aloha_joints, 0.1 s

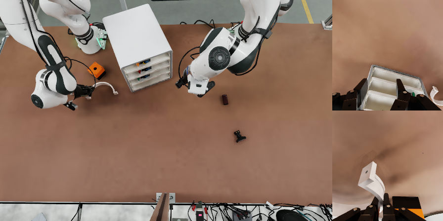R joints 4 20 -4 -130 20 113 15, 357 -462 48, -55 28 -78, -49 -87 3, 9. L joints -27 16 -12 -100 -20 109 -72, 432 91 271, -28 -25 -93, 67 -74 0, 51. Camera 859 32 1049, -33 -2 -94, 0 100 -2
[-0.467, 0.279, -0.211, -1.750, -0.349, 1.910, -1.256, 0.57, 0.065, 0.353, -0.074, -2.276, 0.341, 1.968, 0.268, 0.10]

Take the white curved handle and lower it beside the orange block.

[-0.467, 0.279, -0.211, -1.750, -0.349, 1.910, -1.256, 0.58, 0.059, 0.393, -0.072, -2.274, 0.346, 2.005, 0.235, 0.00]
